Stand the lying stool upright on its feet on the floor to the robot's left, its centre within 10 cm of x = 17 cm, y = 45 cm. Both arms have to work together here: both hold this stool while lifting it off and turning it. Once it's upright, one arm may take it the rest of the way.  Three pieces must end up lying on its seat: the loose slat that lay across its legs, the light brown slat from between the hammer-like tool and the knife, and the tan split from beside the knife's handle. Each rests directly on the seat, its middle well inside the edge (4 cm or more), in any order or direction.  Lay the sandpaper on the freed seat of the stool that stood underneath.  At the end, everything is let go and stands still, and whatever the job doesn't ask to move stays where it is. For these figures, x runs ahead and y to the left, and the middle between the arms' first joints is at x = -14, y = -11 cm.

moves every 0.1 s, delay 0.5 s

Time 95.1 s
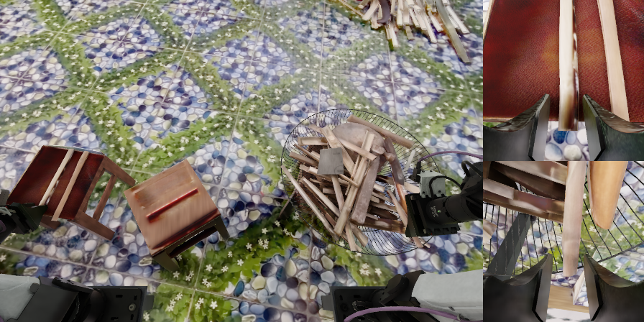C562 R617666288498599515600501509036 L351682308511539591599502487037

R498506499 L501478496
R498506499 L502479496
R498506499 L504481496
R498504499 L505484497
L505487497
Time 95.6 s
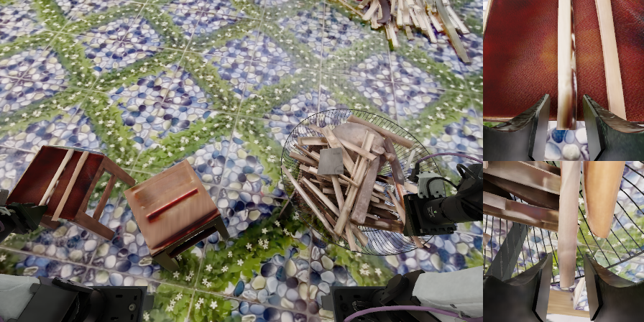C562 R618668289499599516600500508036 L351680307511540591599502487037

L504488497
L504489498
L503489498
R500500500500500500464 L503488498
R500500500500500500464 L502489499
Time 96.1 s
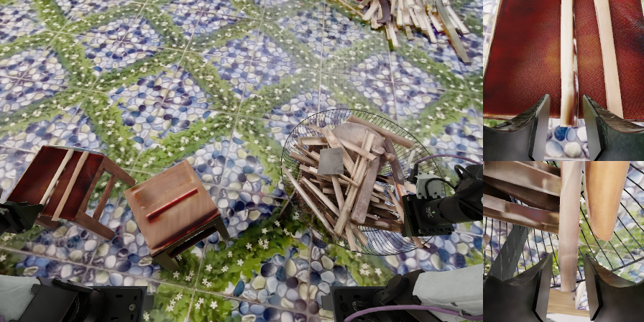C562 R617670289498599515600501506036 L351677307511540591599502487037

R500500500500500500481 L501493499
R500500500500500500482 L502497500
R500500500500500500482 L503500500
L502500500
R500498500
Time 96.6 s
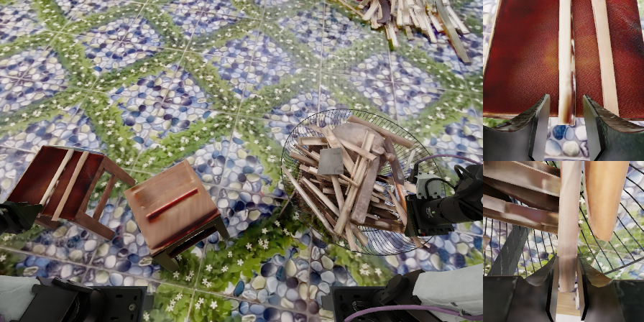C562 R617670289498599515600501506019 L351675306511540591599502488037

R500497500
R500497500
R500497500
R500497501
R501497501
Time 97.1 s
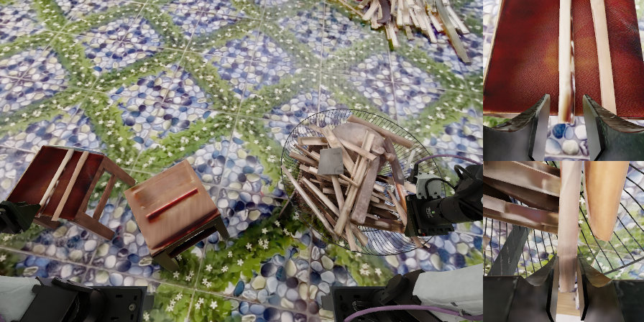C562 R617670289498599515600501506019 L351675306511540591599501488037

R501497501
R501497501
R501497501
R501497501
R501497501
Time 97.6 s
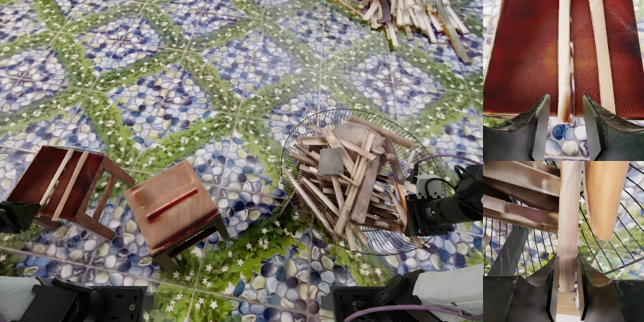C562 R617670289498599515600501506019 L352675306511539591599501487037

R501497501
R501497501
R500498500
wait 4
R500494500 L511499504500502499500
R500488500 L522497507500504497500
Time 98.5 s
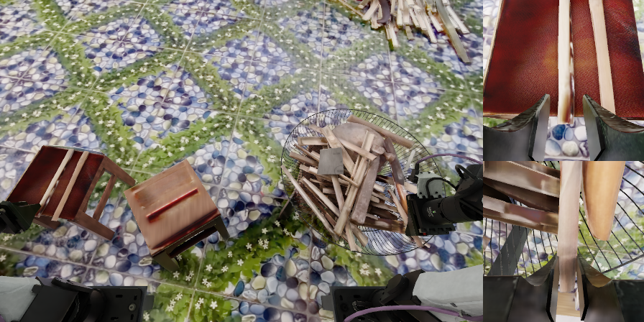C562 R618669289499599516600500506019 L352674306511539591599501487037

R501479501 L540495512500507495500
R502472502 L551490517501510494500
R502467502 L562484523501513494506
R500465500 L567481525502515494506
R488467503498494503490 L571480524502517494507
R477470508497487506490 L574480524502518495500
R462475516496479510490 L575480524502520496505
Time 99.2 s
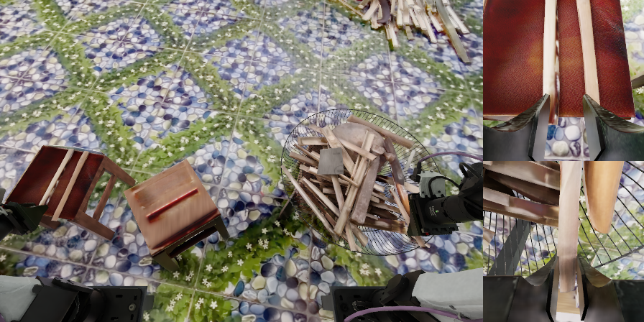C562 R618664289499599517600500506019 L361676307518540590598495483037

R450478523496471512490 L577480523502521497500
R438482528497466515490 L576479522503522498505
R431486530496463517490 L577479520503523499500
R425492531495462518490 L577478519504523500506
R421497532494461518490 L576478519505524500500
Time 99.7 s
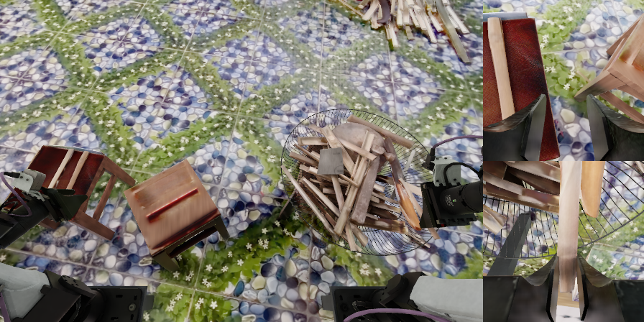C562 R615651292497599516599501513019 L392670315543538582590486459046

R419500531494461517490 L575478517506523501500
R418501532495460516490 L574478517507522502500
R418504532496461514490 L571477517509520502500
R418506531497461513490 L568477519510518503500
R418510529499462512490 L559477523512514503500
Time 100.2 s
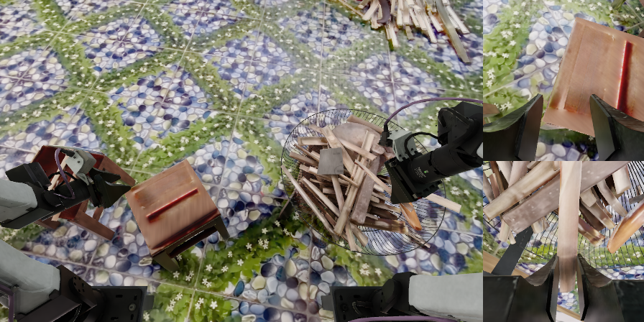C562 R591644306478597508581514557019 L425664322571535562569485430055

R418512527501463511490 L554476526513511503500
R419515526503464510490 L543478526513507503500
R419517526505465510490 L536481523512505502500
R422519525506466511490 L521486521509501502500
R424522524507468511490 L510489519508498502500
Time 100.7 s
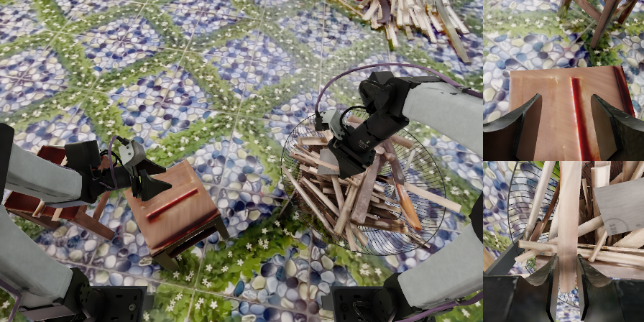C562 R560644323466594493541521589019 L457658322588532535540488409055

R430524521507471511490 L503492517506496502500
R434526519507473511490 L502493516506496501500
R443526516506477510490 L502493515506496501500
R450526515506480510490 L502493515506497501500
R465521509504486509490 L502495512505497501500
